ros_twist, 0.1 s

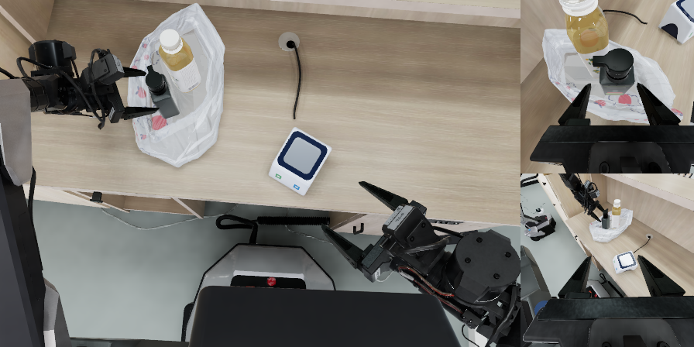R 234 -97 302, 61 69 -38, 75 -66 0, 78. L 506 276 96, 34 -77 -54, -92 -39 -2, 79. Camera 156 26 837, 23 1 -97, 2 -100 0

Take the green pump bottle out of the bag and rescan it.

right_twist: {linear: {x: 0.000, y: 0.000, z: 0.000}, angular: {x: 0.00, y: 0.00, z: 0.00}}
right_gripper: {position: 0.077}
left_twist: {linear: {x: 0.017, y: -0.035, z: -0.030}, angular: {x: 0.00, y: 0.00, z: 0.00}}
left_gripper: {position: 0.075}
